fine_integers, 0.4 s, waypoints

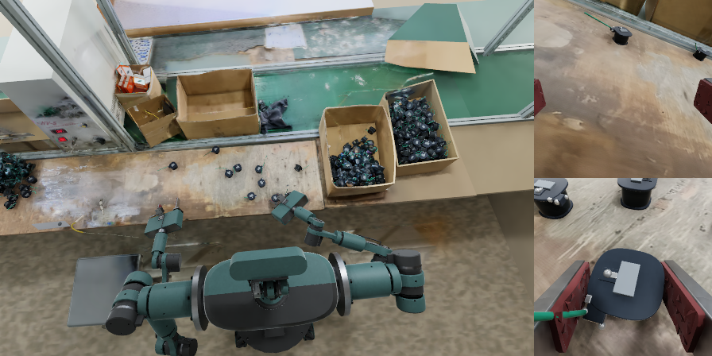R 397 -61 25, 61 51 -61, 64 -77 -1, 37. L 400 413 77, 93 -1 -37, 12 -94 31, 86. Camera -18 -1 1257, 39 -2 -92, -9 -100 -1
39655,-6104,2501,-24156,-8741,-11891,3739,40004,41318,7742,24178,4091,16355,8600

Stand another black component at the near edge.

39864,-6205,2015,-24130,-8739,-12001,5840,40013,41463,7891,24165,4101,16377,8600
